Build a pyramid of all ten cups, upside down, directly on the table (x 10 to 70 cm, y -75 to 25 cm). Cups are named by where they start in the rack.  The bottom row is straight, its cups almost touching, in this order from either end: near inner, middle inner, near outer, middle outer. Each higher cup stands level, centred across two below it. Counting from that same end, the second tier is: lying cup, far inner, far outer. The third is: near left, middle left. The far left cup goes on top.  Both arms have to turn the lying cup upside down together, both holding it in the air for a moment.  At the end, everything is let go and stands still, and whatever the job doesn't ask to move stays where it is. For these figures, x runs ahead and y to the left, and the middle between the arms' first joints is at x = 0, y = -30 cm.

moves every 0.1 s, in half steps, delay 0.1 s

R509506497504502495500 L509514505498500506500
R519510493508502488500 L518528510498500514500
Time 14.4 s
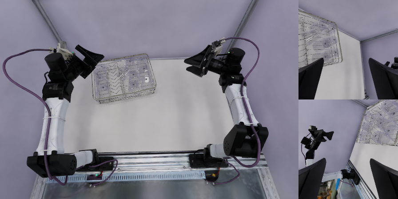C559 R541641386417508555528591529090 L438635388532523592566425496090

R535520488513504477500 L532550518494500525500
R549524482521506467500 L542570525493502536500
R546514480522506469500 L530562526495500532500
R545508476527504466500 L525568528493496536500
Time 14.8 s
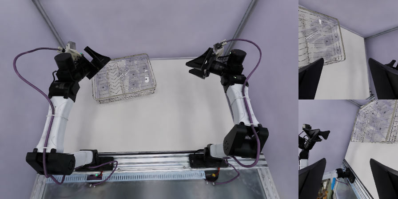C559 R546646385420515558538588530090 L446643390533530589573432496090

R546508474530504463500 L524566530497496539500
R544508480527504466500 L523556528497496537500
R550512480528504464500 L531564528497498539500
R551516478528504463500 L527564533498496541500
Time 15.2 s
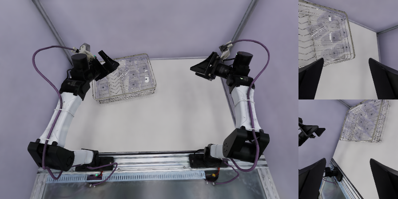C559 R552649382424521561550579536090 L452653393529539588582443499090

R546512480526504464500 L522556530499496537500
R548512479528504463500 L530558532500498540500
R549514477529504461500 L527558533500496540500
R546512480526504464500 L524548532503496537500
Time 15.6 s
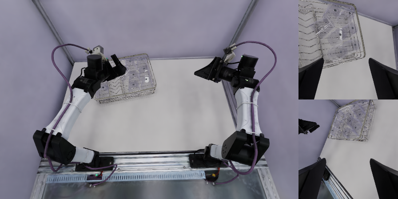C559 R559653380429526565562567541090 L458663396522547586591458500090

R550516480526504462500 L531550535501498538500
R553524478525504459500 L533548537502498540500
R545524482521502465500 L525530535504498535500
R550530480522504463500 L534522540505498537500
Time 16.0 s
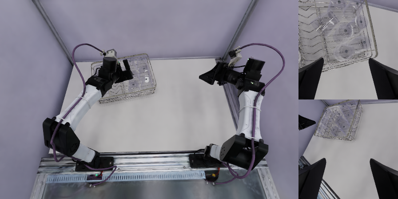C559 R566654378436530571574551545090 L464677399514556582597476500090

R555536477523504459500 L535508544507498538500
R564542474524506455500 L537498545507498538500
R566538474527506454500 L534504533504498535500
R548528481522502463500 L513500521502496528500
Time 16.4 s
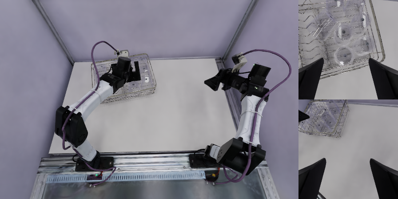C559 R575659375445533577583532546090 L472681404507557582600491498090

R540524485519502466500 L496490513505496518500
R535522488516500469500 L489480509507496512500
R535522488514502473500 L491476508506496506500
R533518489514502475500 L493476508506498506500
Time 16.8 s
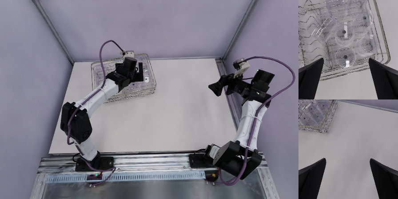C559 R580662373451535580587517546090 L472683405502558581600498499090

R524514491512500481500 L498476508505498504500
R521510494512500483500 L498478508505498504500
R522508496512500483500 L501486504
R522508496512500483500
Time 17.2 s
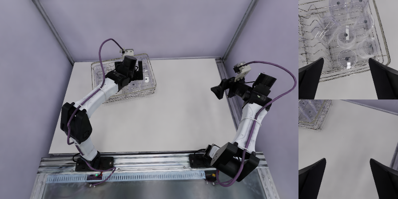C559 R583664371454536581589510545090 L471679406500556583600499500090

R524508497512500483500 L501506498
R521506498511500485500 L500506500
R515504498510500486500 L500506500
R510500501509500490500 L502504501
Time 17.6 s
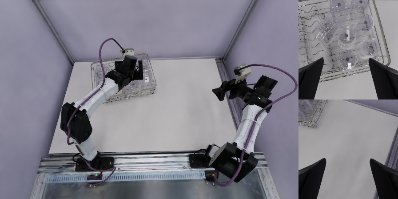C559 R585666370456536583589505545090 L471680406500556583600500500090

R508498502509500492500
R508496502508500494500
R508498502506500494500
R506498502506498495500
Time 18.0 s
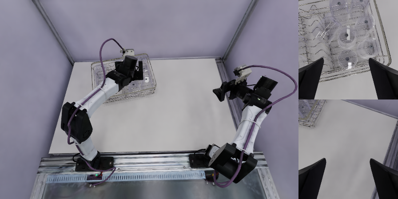C559 R586666371457535583589502545090 L471680406500556583600500500090

hold
hold
hold
R496500499
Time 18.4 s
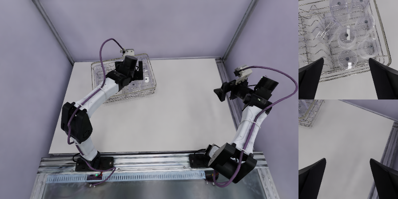C559 R587665371458535584589499545090 L471680406500556583600500500090

R494500498
R494500498
R496500499
hold
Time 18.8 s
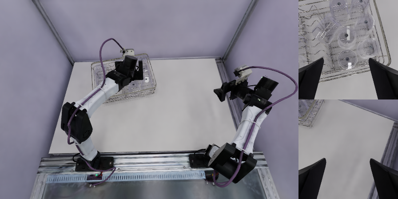C559 R587665371458534584589499545090 L471680406500556583600500500090

hold
hold
hold
hold
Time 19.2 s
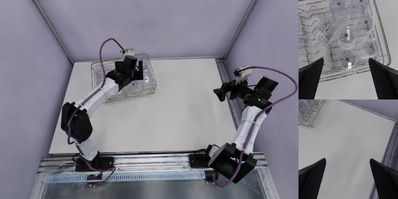C559 R586665371457534584589499546090 L471680406500556583600500500090

L501522502494502498493
L501546504486502498493
L503576505477502499495
L502598507471500500500
L501592504471500498500
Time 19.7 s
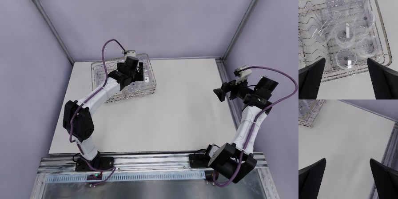C559 R586665371457534584589499546090 L473688406501562578600501498084

L495582503478498497500
L491566503487498496500
L490554505491496495500
L490556505493496496500
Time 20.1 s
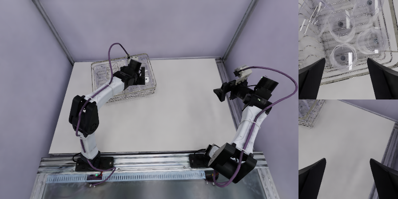C559 R586665371457534584589499546090 L474697406501569573600501498084

L487556502493496496500
L485556500492496498500
L485548500494498498500
L487542502
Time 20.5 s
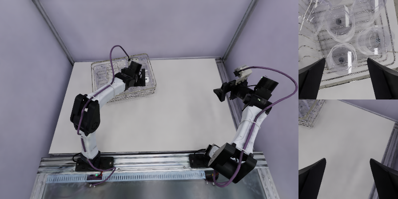C559 R586665371457534584589499546090 L475702407501570571600501498084

L485544502
L484550497
L483556495494498500500
L485550495494498500500
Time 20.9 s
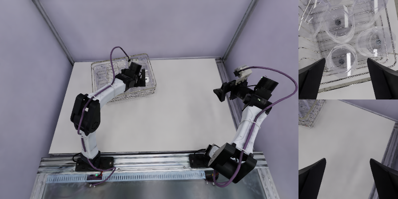C559 R586665371457534584589500546090 L474705407501570572600500498084

L485534500
L487524500
L485522500
L485522500
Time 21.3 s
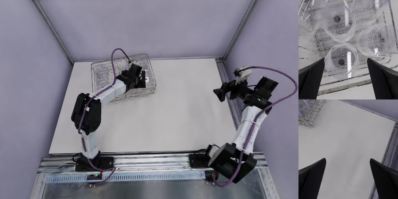C559 R586665371457534584589500546090 L474706407501570571600500498084

L486522498
L488520498
L490516497
L496508499
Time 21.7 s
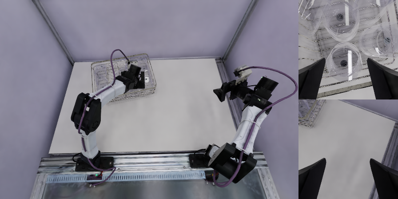C559 R586665371457534584589500546090 L473709407501571570600500499084

hold
hold
hold
hold
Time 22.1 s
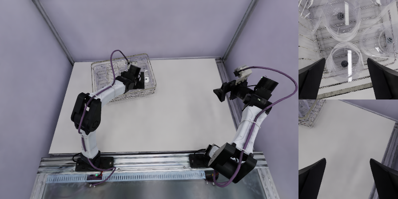C559 R586666371457534584589500546090 L473709407501571570600500499084

L500500500500500500460
L500500500500500500460
L500500500500500500460
L500500500500500500460
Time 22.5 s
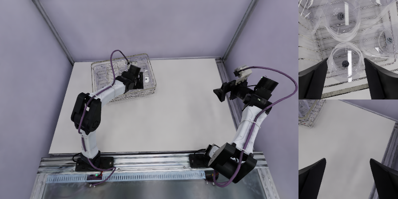C559 R586666371457534584589500546090 L473709407501571570600500499070

L500500500500500500460
L500500500500500500460
L484494499
L466488500
L458466500
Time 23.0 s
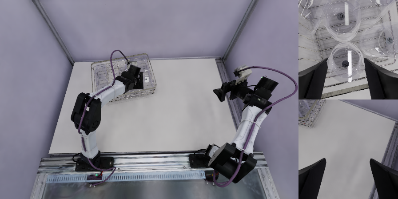C559 R586666371457534584589500546090 L472709407501571571600499499070

L455444497
L464410493
L481374492
L519340493515506500490
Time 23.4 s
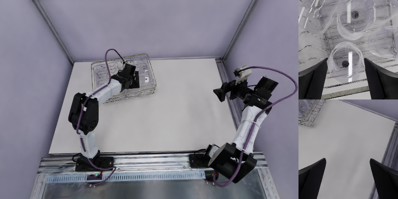C559 R586666371457534584589500546090 L466707406499574567600500502070

L524352497520506498490
L540354487527508500490
L567366479535508502490
L599360478546510501490
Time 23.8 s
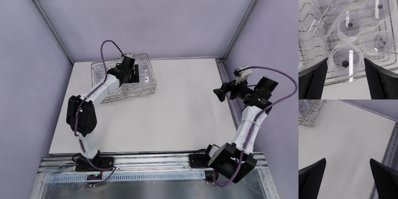C559 R586665371457534584589500546090 L470693407501570572600499500070

L582376485542508498490
L577376494544506494490
L567382499540502491490
L582384498540504491490
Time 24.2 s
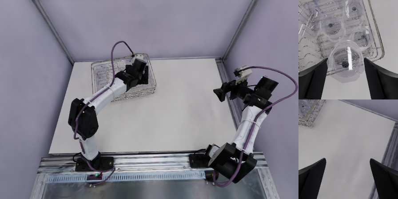C559 R586665371457534584589500546090 L481687403503562578600503494070

L573390501538504491490
L584400500533506489490
L579424501528502492490
L588434500523502494490
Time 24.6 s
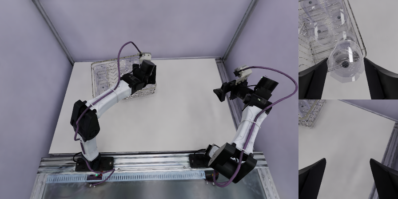C559 R586665371457534584589500546090 L494680401509553584599501489069

L568448502520500496490
L579458495514502494490
L578462492512502493490
L590458492512502493490
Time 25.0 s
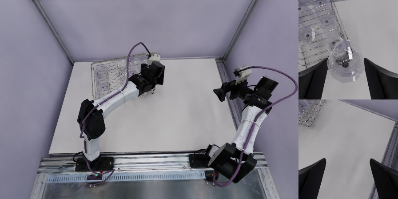C559 R586665371457534584589500546090 L505679401511550586599502486069

L567462491510500495490
L570480484505502497490
L565494484501502498490
L577500486501502498490
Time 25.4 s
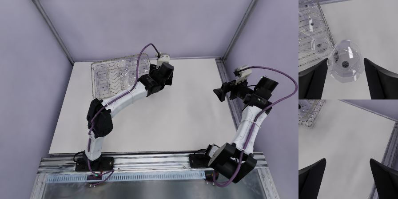C559 R586665371457534584589500546090 L517680399515550585598500483069

L556496488
L547514483496500501490
L534526485489500501490
L536536492485500500490
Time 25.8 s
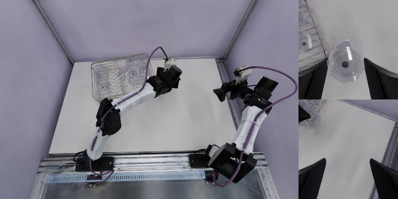C559 R586665371457534584589500546090 L525687398515554583598501481069

L530526492490500499490
L521538487485502500490
L512536487485502500490
L513530491486502498490
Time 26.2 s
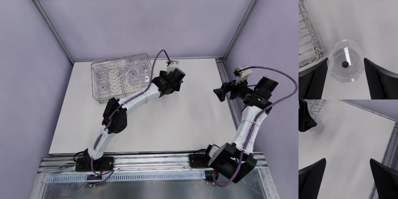C559 R586665371457534584589500546090 L527698397513562578598502481069

L517528493487502496490
L514514496490500497490
L509504499493500496490
L506496502495500496490
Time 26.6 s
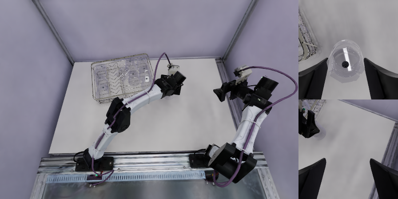C559 R586665371457534584589500546090 L528706396513568572598502480069

L505490504
L505492506497498495490
L505494506
L505492506499498498490
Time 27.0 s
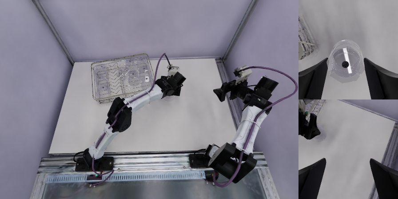C559 R586665371457534584589500546090 L528709395513570570598501480069

L505490506499500498490
L505488506
L503482505
L502476507
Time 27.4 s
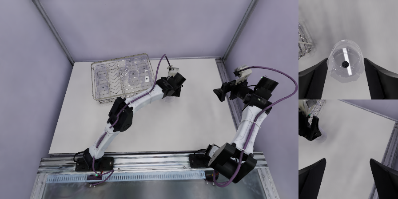C559 R586665371457534584589500546090 L529712395513572568598501480069

L503474505
L503474505
L503474505
L503474505
L503476505
L503478505
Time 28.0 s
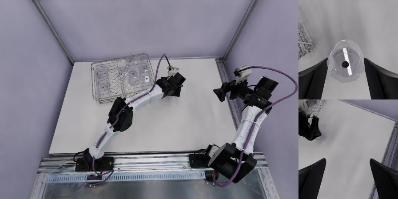C559 R586665371457534584589500546090 L529710396514572569598500480069

L501484504
L498490501
L498492501
L498496501
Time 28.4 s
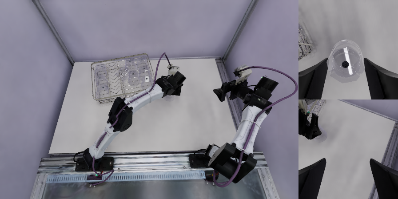C559 R586665371457534584589500546090 L529709396514571569598500480069

L498496501
L498496501
L498496501
L498496499
L498496499
L500496500
L498496499
L500496500
L500496500
L498498499493500502490
L498500499487500502490
L500510500482500503490
L501538498480500502490
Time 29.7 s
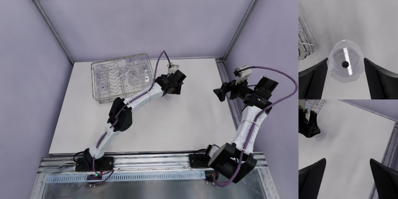C559 R586665371457534584589500546090 L529703398515570570598498481069

L495572488476502509490
L493582481476504511490
L501570484481504507490
L506554487487504502490
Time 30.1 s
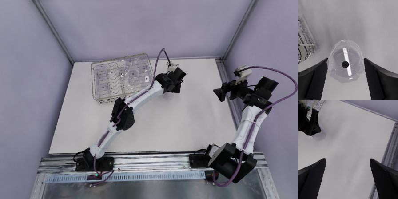C559 R586665371457534584589500546090 L528709397512575565598500482069

L509546492492502500490
L508552494492502500490
L508548494492502500490
L509538497494502500490
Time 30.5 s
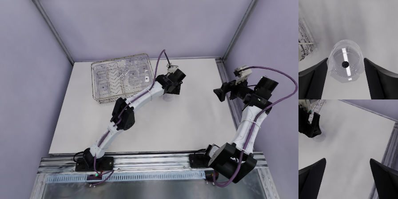C559 R586665371457534584589500546090 L528711397511576564598501482069

L511530497494502498490
L509530497494502498490
L509530497494502498490
L509530497494502498490
L509530497494502498490
L506528495494502500490
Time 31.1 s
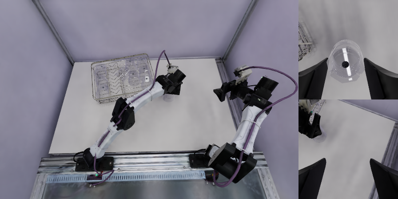C559 R586665371457534584589500546090 L529712397512576563598499481069

L503524497
L501514498
hold
L498490501
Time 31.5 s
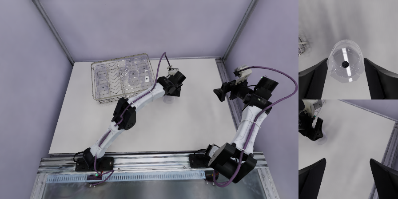C559 R586665371457534584589500546090 L529717396512578561598500481069

L498488501
L498490501
L498490501
L498490501
L498490501
L498490501
L499490502
L501490498
L503490497
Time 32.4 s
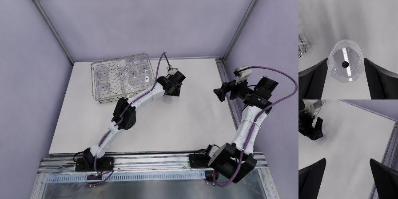C559 R586665371457534584589500546090 L528716396512578561598500481069

L503492497
L502492499
L504492499
L504492499
L504494499
L502498499
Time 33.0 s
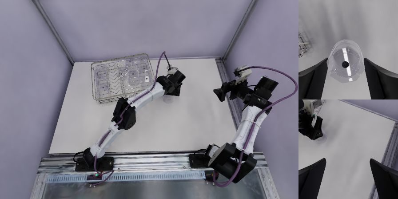C559 R586665371457534584589500546090 L529715397512578561598499481069

hold
hold
L501500496502500501521
L501500498502500501521
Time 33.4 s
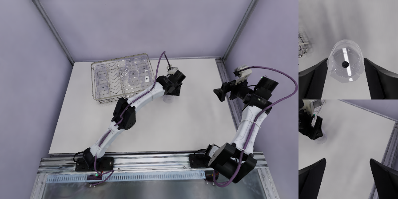C559 R586665371457534584589500546090 L529715397512578561598499481069

L501500498500500500520
hold
L496502499
hold
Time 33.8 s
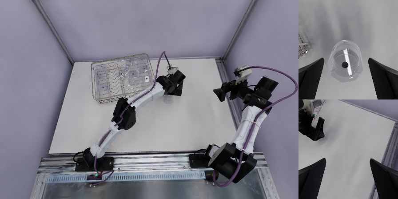C559 R586665371457534584589500546090 L529715397513578562598499481089

hold
L497484497508500500500
L497466495515500498500
L496434493526500496500
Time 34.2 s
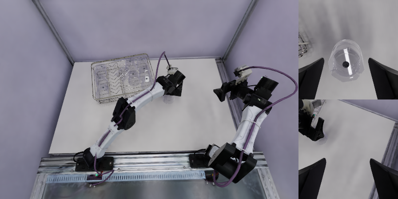C559 R586665371457534584589500546090 L528716396512578562598500481089

L506402495538500491500
L498386506536498490500
L488382519531496493500
L461420540520490496500
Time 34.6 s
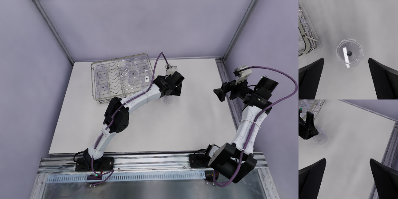C559 R586665371457534584589500546090 L527700394515567573598498482089

L435464549508488502500
L415494560501484504500
L426510551498488508500
L427514547496488507500
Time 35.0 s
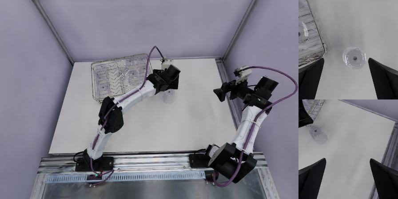C559 R586665371457534584589500546090 L517694400510565576599497489089

L433508540496490505500
L425506542494490505500
L438504533497492503500
L432502538495492503500
